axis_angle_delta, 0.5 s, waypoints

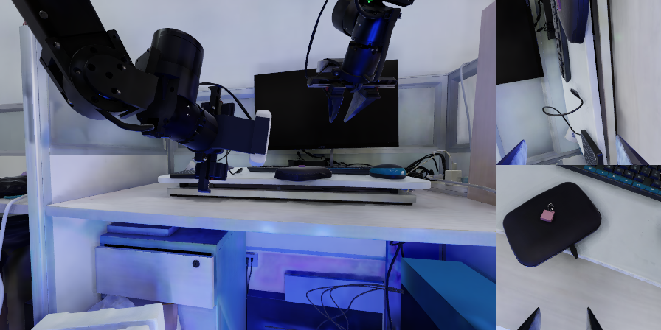R 447 -203 205, 67 5 -74, 9 -100 1, 30. L 386 26 136, 90 -36 -24, -22 11 -97, 59. Camera -41 -8 126, 100 0 -4, 0 -100 -1

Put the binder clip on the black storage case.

done
